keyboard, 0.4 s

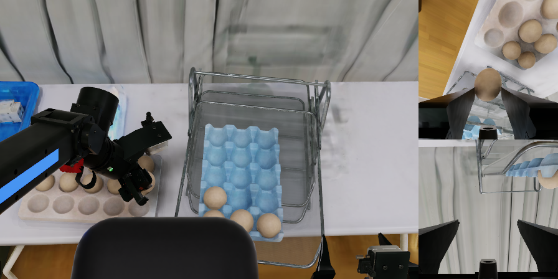R 235 613 264, -5 12 99, -100 -1 -5, 86. L -107 705 428, 40 89 23, -51 1 86, 38. Camera 856, 2 80 59, 100 -3 0

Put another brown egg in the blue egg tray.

L> d68 r79 s12 i1 e5 x7
